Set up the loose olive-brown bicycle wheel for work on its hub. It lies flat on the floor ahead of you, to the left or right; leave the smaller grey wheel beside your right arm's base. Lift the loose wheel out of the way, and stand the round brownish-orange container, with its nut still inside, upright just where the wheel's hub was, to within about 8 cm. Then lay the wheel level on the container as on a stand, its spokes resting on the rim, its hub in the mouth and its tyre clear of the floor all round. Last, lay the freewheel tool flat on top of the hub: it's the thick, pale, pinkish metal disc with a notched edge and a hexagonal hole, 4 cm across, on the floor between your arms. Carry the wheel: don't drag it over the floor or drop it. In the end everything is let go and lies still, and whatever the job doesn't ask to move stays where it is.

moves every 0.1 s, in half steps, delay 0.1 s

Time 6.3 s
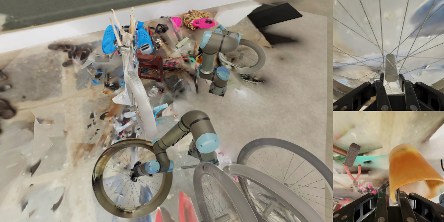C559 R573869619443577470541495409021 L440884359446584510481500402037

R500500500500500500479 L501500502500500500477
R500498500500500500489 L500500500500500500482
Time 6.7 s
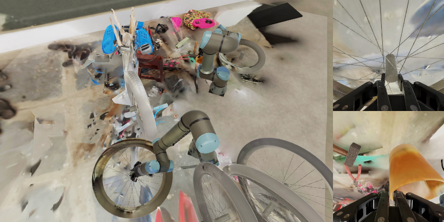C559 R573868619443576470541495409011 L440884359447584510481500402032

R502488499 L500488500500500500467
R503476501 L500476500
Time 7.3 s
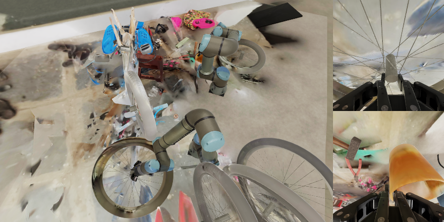C559 R569859617443577470541495409011 L441876358448585510481500402032

R437478456 L498416404499494503490
R452488466 L499418386501494502490
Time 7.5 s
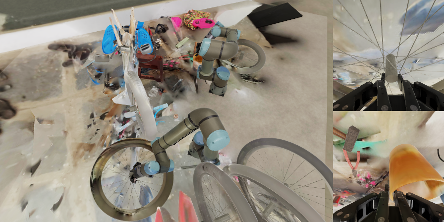C559 R563857612443577470542495409011 L441869350448585509483500401032

R476496484 L498416372500494504490
R491498493 L499414373499494503490
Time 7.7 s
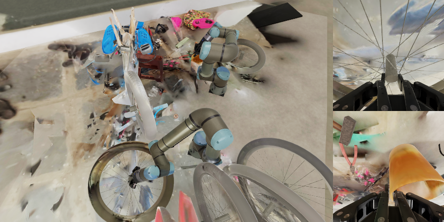C559 R560856610443577469542495409011 L441862338447585509485501401032

L494412384499494503490
L493410391499494503490
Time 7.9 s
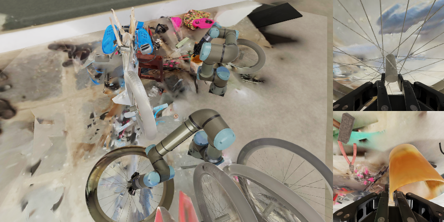C559 R560856610443577469542495409011 L441855328447585507487500401032

L490420411
L491430424499496503490
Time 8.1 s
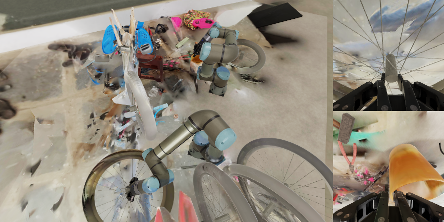C559 R560856610443577469542495409011 L441849321447584507488500401032

L492448447
L493458460
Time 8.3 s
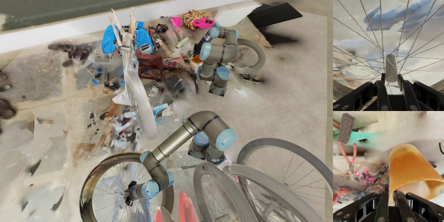C559 R560856610443577469542495409011 L440844315446584506489500401032

L494476481
L496486489
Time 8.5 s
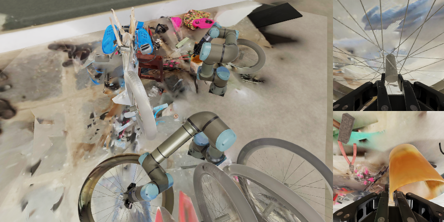C559 R560856610443577469542495409011 L440841311446584506489500401032

L497494497
L497494497
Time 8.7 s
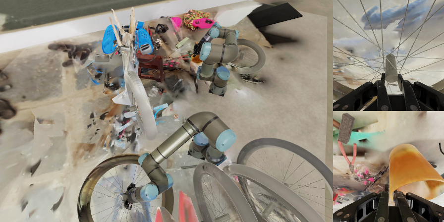C559 R560856610443577469542495409011 L440841311446584506489500401032

L497492497
L497492497
L497494497
L497496499
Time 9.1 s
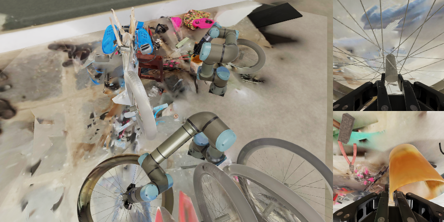C559 R560856610443577469542495409011 L439840311446584506489500401032

hold
hold
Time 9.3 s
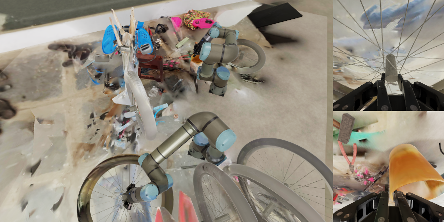C559 R560856610443577469542495409011 L439840311446584506489500401032

hold
R482498488500498500490 L499490492
R467496477 L497482482500498500490
R438494452 L495468465
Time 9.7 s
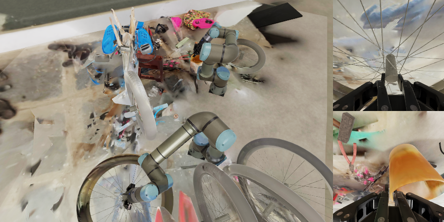C559 R557856609444577469542495410011 L439838310445584505490500401032

R423494436500496500490 L494464457
R400492411 L492450443500496500490
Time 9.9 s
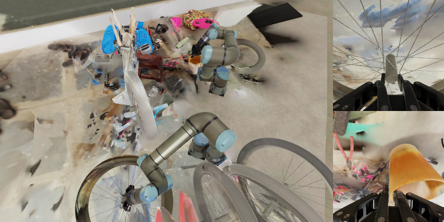C559 R551855603444577469543495410011 L438835306445584505490500400032

R393492399500494500490 L491444439
R391490384500494500490 L491446441
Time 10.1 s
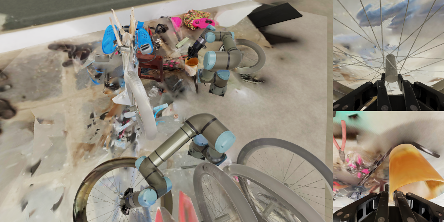C559 R541854595444577468544495410011 L437830301445584504492500400032

R395488383500492500490 L492454449501498497490
R403484375498494501490 L496468463
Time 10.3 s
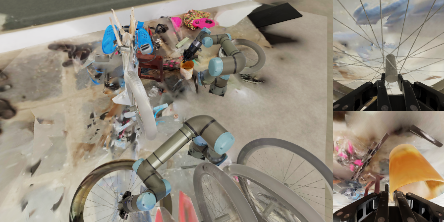C559 R532853584445577467546495412011 L437825296445584504492500400032

R408484373498494501490 L497474471
R416482366498494501490 L499490487
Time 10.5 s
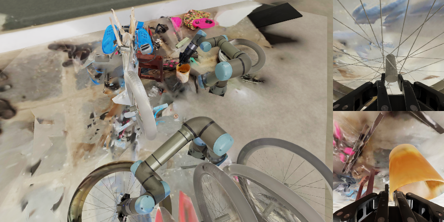C559 R523851573445576466548495412011 L436823293446584504493500400032

R420482364500492500490 L500498496
R426480359500494500490
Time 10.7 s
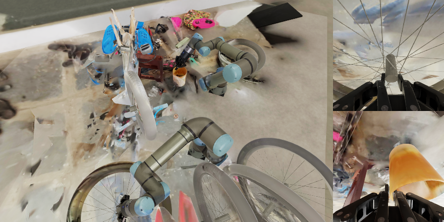C559 R516850561446576465550495413011 L436822292446584504493500400032

R431480360500494500490
R436482357
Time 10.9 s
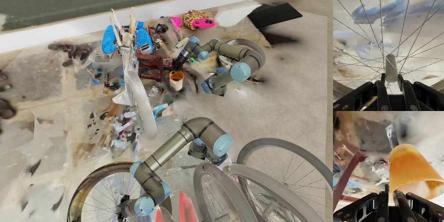C559 R509847548447576464551495414011 L436822292446584504493500400032

R438482357499496498490
R439482354
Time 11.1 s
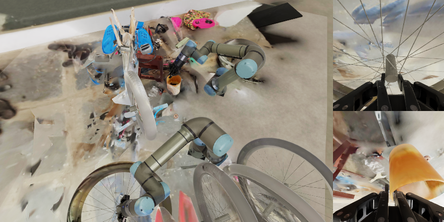C559 R504846536447576463552495415011 L436822292446584504493500400032

R441484353
R445488352498502501490
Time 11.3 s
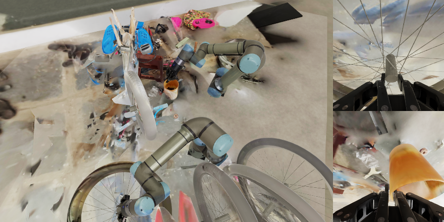C559 R499845526448577463553495415011 L436822292446584504493500400032

R447490351
R447494353500506500490
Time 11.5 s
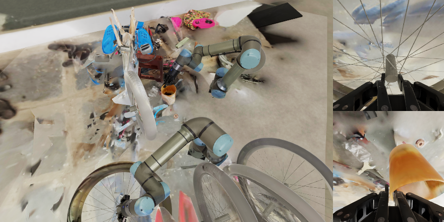C559 R493843509447576463552494415011 L436822292446584504493500400032

R447496353500508500490
R449500350500512500490
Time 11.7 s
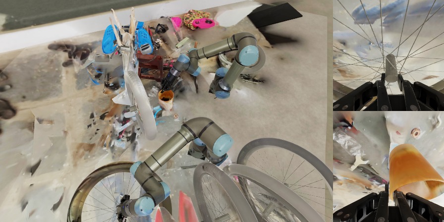C559 R489843499447577464551495414011 L436822292446584504493500400032

R449504350500512500490
R452508349500514500490
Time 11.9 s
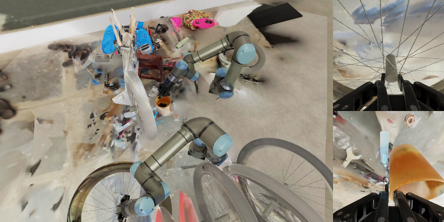C559 R484843482445577466547495412011 L436822292446584504493500400032

R453512351500514500490
R457516349500516500490
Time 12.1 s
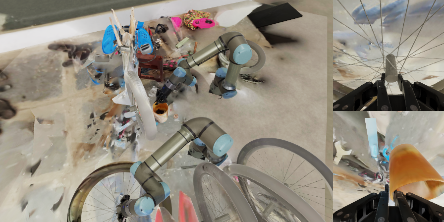C559 R479844469444577469543495410011 L436822292446584504493500400032

R457518349500518500490
R461522350500520500490
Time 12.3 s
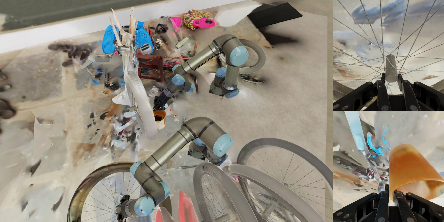C559 R475845455442577472538495408011 L436822292446584504493500400032

R461524350500520500490
R464530351500520500490
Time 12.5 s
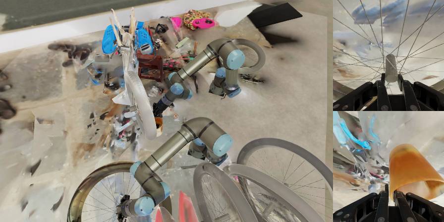C559 R472847442441577476532495405011 L436822292446584504493500400032

R463530349500520500490
R461530350500520500490
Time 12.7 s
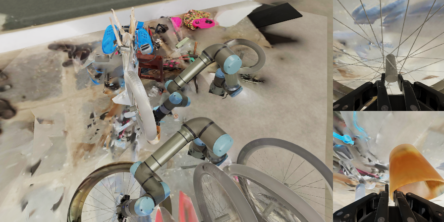C559 R468850428439577480525495403011 L436822292446584504493500400032

R459528350500522500490
R456528352500522500490
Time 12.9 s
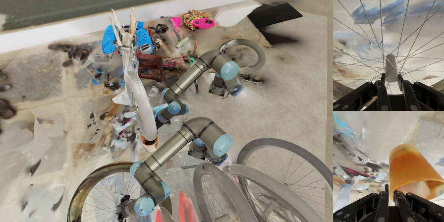C559 R464852415438577484519495402011 L436822292446584504493500400032

R452528353500522500490
R447528362500518500490
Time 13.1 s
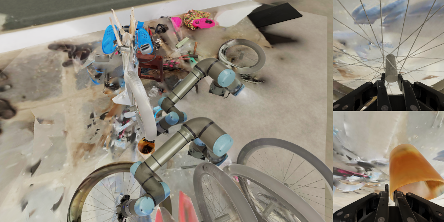C559 R460855402437577488512495401011 L436822292446584504493500400032

R446530366501518502490
R452542390500516500490
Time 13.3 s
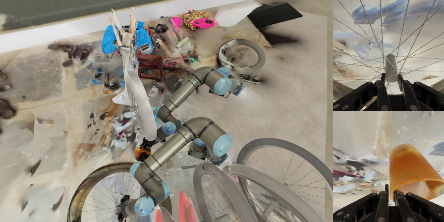C559 R455857390437577492507495400011 L436822292446584504493500400032

R458548405500514500490
R474556446500508500490
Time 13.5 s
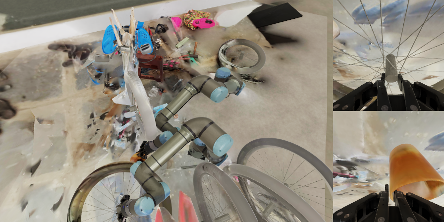C559 R451861381436577495502495400011 L436822292446584504493500400032

R487556468
R500538494
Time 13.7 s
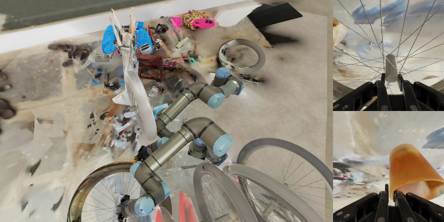C559 R449866377436577496501495400011 L436822292446584504493500400032

R500518496
hold
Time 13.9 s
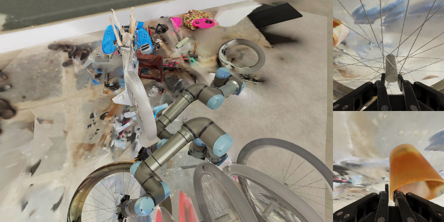C559 R449868377436577496500495400011 L436822292446584504493500400032

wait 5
R500510500
R500516500
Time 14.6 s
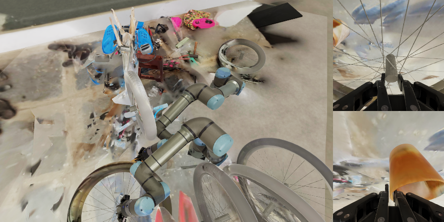C559 R449868377436577496500495400011 L436822292446584504493500400032

R502522499
R502522499
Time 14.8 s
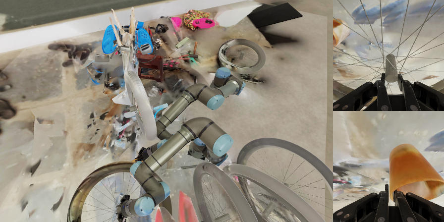C559 R449870377436577496500495400011 L436822292446584504493500400032

R502522499
R500522500
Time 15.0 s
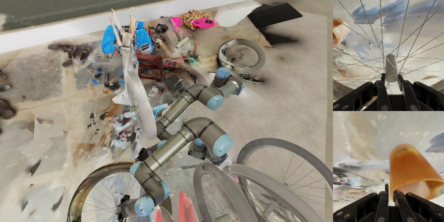C559 R449872377436577496500495400011 L436822292446584504493500400032

R500514500
R500506500
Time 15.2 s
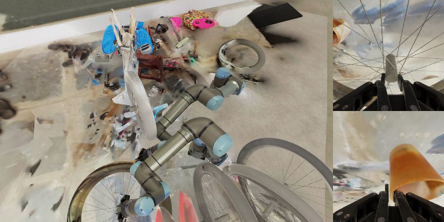C559 R449873376435576496500495400011 L436822292446584504493500400032

R500506500
R500506500
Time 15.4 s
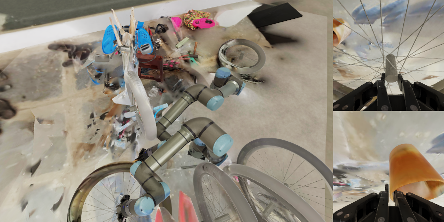C559 R449873376435576496500495400011 L436822292446584504493500400032

R500506500
R503506501
R503506501
R503506501
R503504501
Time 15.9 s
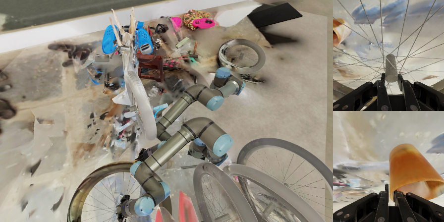C559 R449873376435576496500495400011 L436822292446584504493500400032

R503504501
R503504501
R503504501
R503504501
R503504501499500498531
